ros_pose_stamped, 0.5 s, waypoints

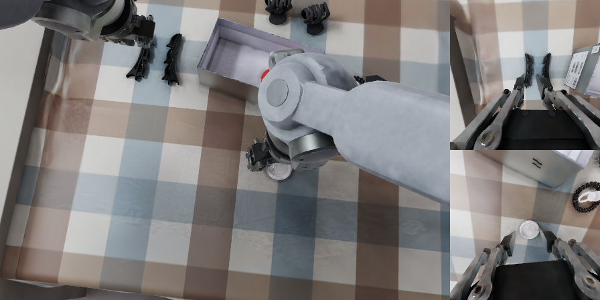R 419 -98 17, -1 1 -100, 26 -97 -1, 54. L 591 148 58, 25 -2 -97, -5 -100 0, 24. Camera 247 -39 745, 25 4 -97, 11 -99 -1
right_pose: {position: {x: 0.4187, y: -0.0983, z: 0.0175}, orientation: {x: -0.992, y: -0.130, z: 0.002, w: 0.006}}
right_gripper: {position: 0.0537}
left_pose: {position: {x: 0.5915, y: 0.1482, z: 0.0576}, orientation: {x: 0.992, y: -0.024, z: 0.125, w: 0.005}}
left_gripper: {position: 0.0243}

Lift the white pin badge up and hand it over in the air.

right_pose: {position: {x: 0.4224, y: -0.1010, z: 0.0119}, orientation: {x: -0.991, y: -0.131, z: -0.001, w: 0.001}}
right_gripper: {position: 0.0332}
left_pose: {position: {x: 0.5912, y: 0.1482, z: 0.0574}, orientation: {x: 0.992, y: -0.024, z: 0.126, w: 0.005}}
left_gripper: {position: 0.0236}
